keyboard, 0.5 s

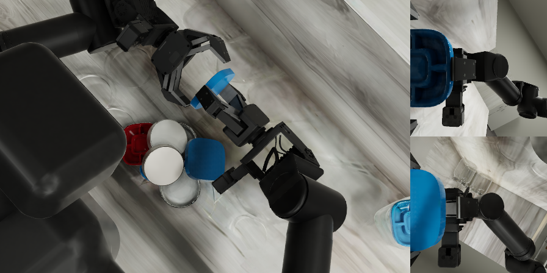R 9 994 260, -68 1 73, -37 -87 -33, 89. L 14 995 255, 69 0 -73, -63 51 -59, 107. Camera 1201, 0 99 17, 100 0 0

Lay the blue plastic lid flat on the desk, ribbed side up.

R> x14 L> d4 r1 s3 x32
